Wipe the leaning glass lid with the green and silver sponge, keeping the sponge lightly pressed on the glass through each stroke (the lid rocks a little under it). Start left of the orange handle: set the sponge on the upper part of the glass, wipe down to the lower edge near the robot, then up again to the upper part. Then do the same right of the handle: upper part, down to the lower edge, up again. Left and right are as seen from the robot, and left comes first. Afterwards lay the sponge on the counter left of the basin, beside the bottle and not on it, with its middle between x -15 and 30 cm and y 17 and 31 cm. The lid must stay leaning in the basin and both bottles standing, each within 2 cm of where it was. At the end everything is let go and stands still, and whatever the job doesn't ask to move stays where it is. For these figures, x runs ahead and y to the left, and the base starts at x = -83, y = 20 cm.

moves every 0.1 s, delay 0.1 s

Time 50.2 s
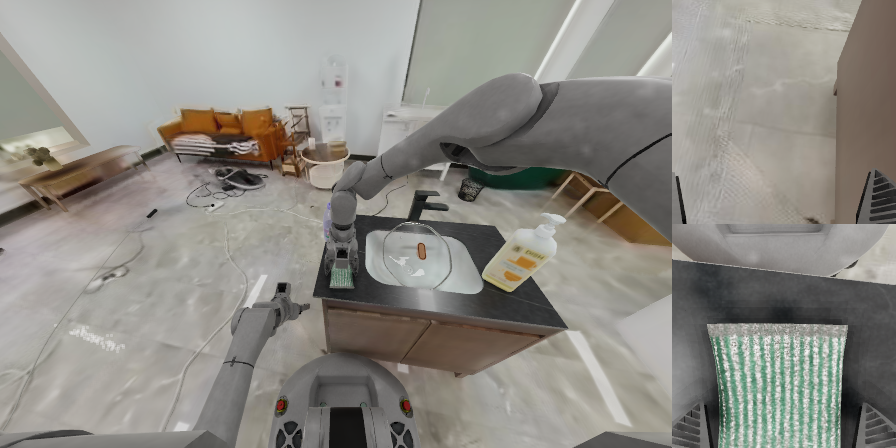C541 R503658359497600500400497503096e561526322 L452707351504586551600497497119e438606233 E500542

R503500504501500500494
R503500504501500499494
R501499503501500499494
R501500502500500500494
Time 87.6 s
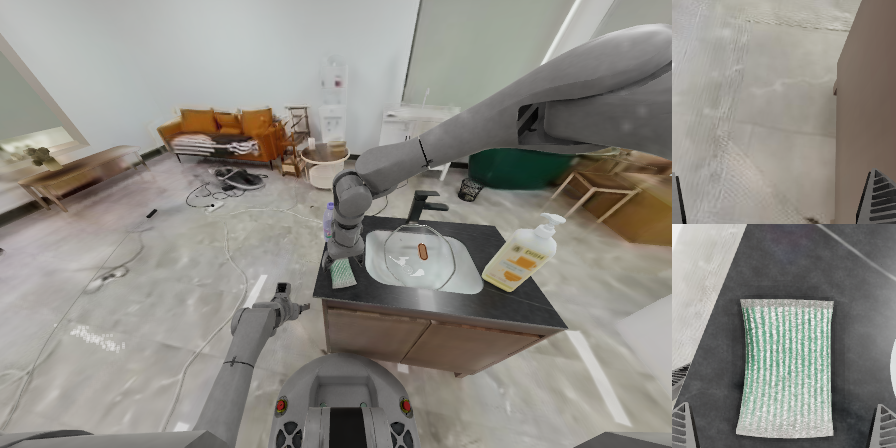C541 R504638352499599517597498522117e580518319 L452707351504586551600497497119e438606233 E500542

R504488500503500500500
R503497503
R502499502
R502500502
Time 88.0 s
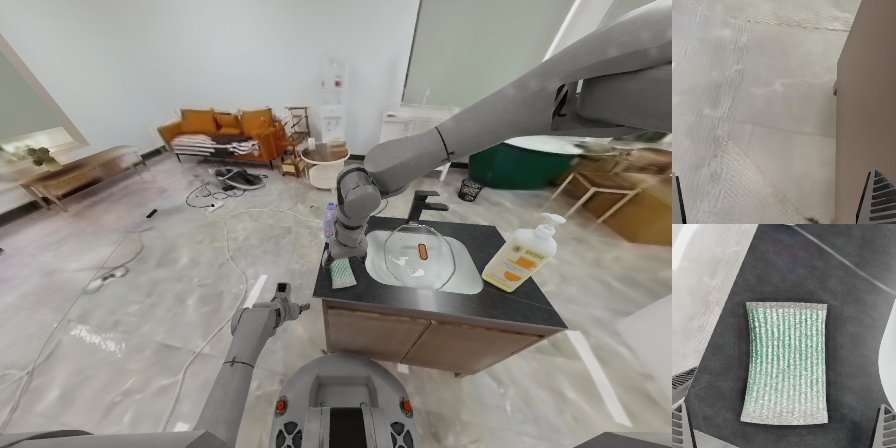C541 R504633350497598522597498522119e584513318 L452707351504586551600497497119e438606233 E500542

R502500502
R502500501
hold
hold
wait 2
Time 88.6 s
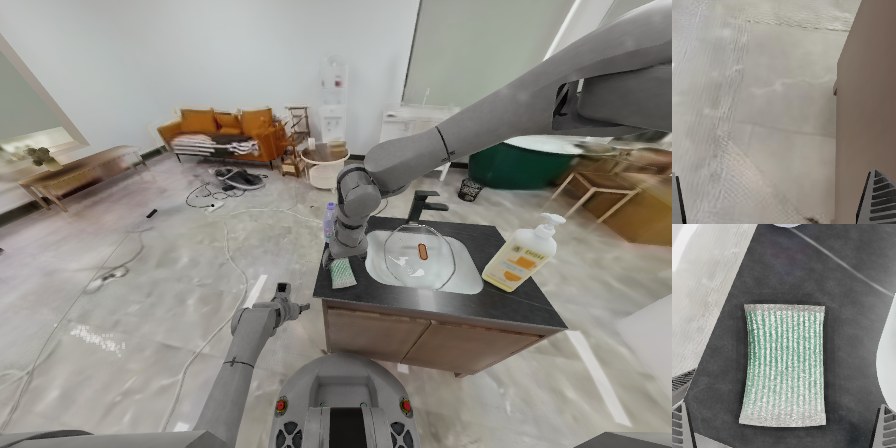C541 R504633351498598522598497522119e584513318 L452707351504586551600497497119e438606233 E500542

hold
hold
hold
hold
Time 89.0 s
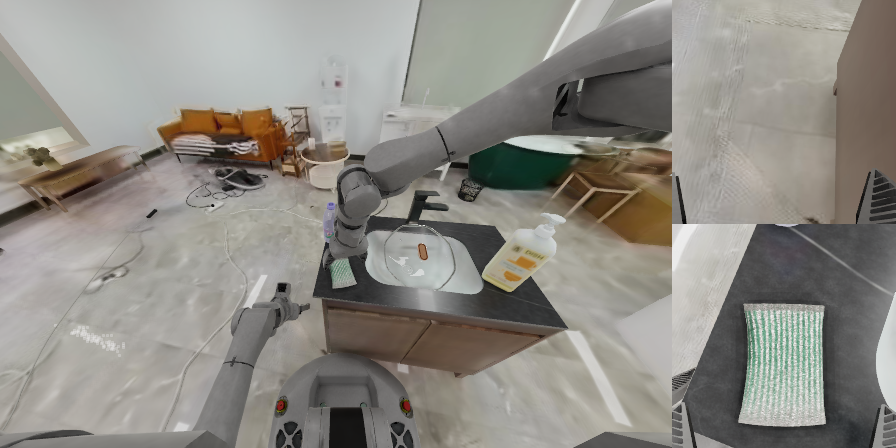C541 R505633351498598522598497522119e584513318 L452707351504586551600497497119e438606233 E500542

hold
hold
hold
hold
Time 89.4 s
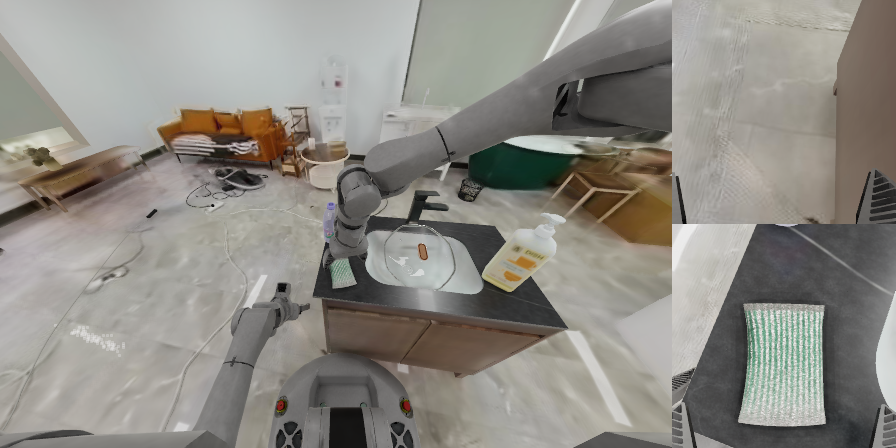C541 R505633350498598522598497522119e584513318 L452707351504586551600497497119e438606233 E500542

hold
hold
hold
hold
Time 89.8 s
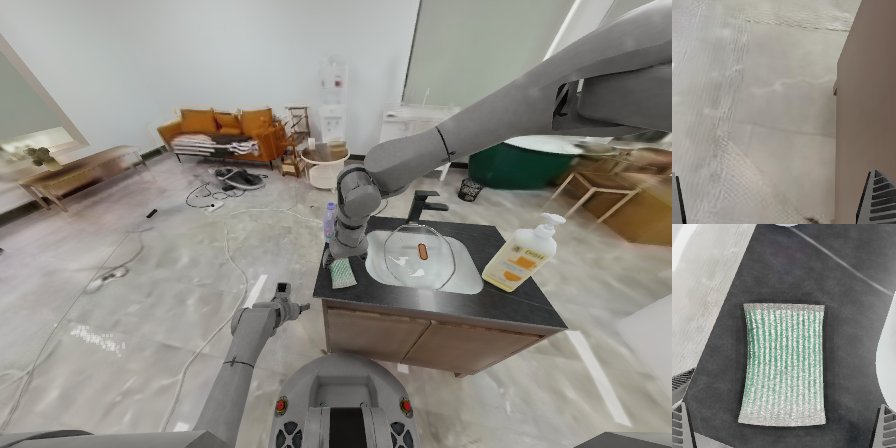C541 R505633350498598522598497522119e584513318 L452707351504586551600497497119e438606233 E500542

done
